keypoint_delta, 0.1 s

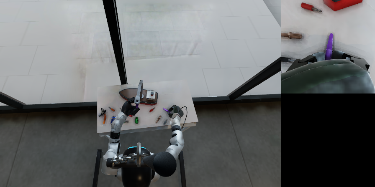R 244 1090 343, -58 78 23, 46 8 89, 13, tips -28 77 129, -23 91 128, -57 44 58. L -13 805 293, 63 -77 -9, 16 1 99, 37, tips 24 56 122, 25 98 127, 50 34 46. Camera 1100, 1 91 42, 100 -1 0

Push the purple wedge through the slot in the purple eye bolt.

R499471497507503512495501490t500500500i500500500 L500500500494500464506501536t500500500i500500500
